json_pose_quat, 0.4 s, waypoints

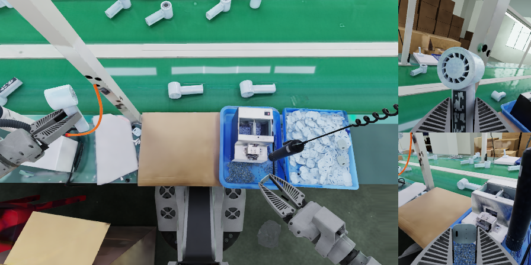R 226 -216 167, 70 56 -44, 60 -80 -7, 36. L 413 371 275, 73 -65 -23, -58 -76 29, 35. Camera 203 -10 792, 29 2 -96, 1 -100 -1
{"right": {"position": [0.226, -0.216, 0.167], "rotation": [0.195, -0.812, -0.249, -0.490], "gripper": 0.036}, "left": {"position": [0.413, 0.371, 0.275], "rotation": [0.305, 0.765, -0.165, 0.542], "gripper": 0.035}}

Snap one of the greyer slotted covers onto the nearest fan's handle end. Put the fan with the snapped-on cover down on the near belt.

{"right": {"position": [0.248, -0.112, 0.202], "rotation": [0.193, -0.685, -0.286, -0.641], "gripper": 0.018}, "left": {"position": [0.361, 0.276, 0.294], "rotation": [0.443, 0.721, 0.002, 0.533], "gripper": 0.018}}
